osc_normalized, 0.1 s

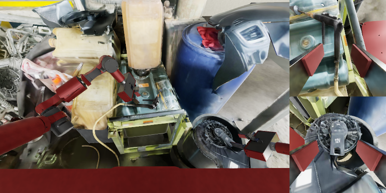R 373 -519 600, 51 39 -76, 61 -79 0, 74. L 591 46 709, -5 -48 -88, -100 9 0, 51. Base. Head 0 49. Camera 95 -2 1294, 66 0 -75, 0 -100 -1

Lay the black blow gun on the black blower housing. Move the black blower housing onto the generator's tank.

[0.006, -0.005, -0.098, 0.000, 0.000, 0.000, -0.56, 0.005, -0.004, -0.100, 0.000, 0.000, 0.000, -0.08, 0.000, 0.000, 0.000, 0.000, 0.000]
